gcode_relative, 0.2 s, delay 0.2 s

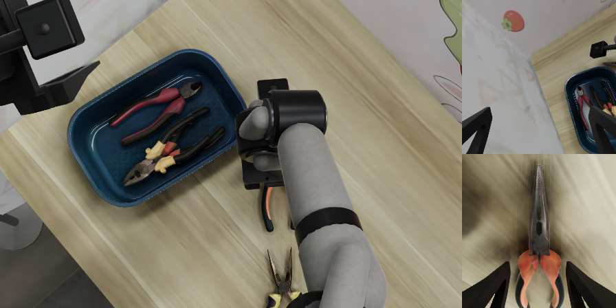R 391 44 22, -4 -6 -100, 80 -59 0, 51. L 279 255 371, 79 2 -61, -30 -85 -43, 89. Camera 218 -56 1017, 14 16 -98, 75 -66 0

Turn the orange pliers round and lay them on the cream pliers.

T1 G91 G1 X-1.0 Y-0.6 Z-0.8 A-0.1 B0.2 C0.0 S50.6
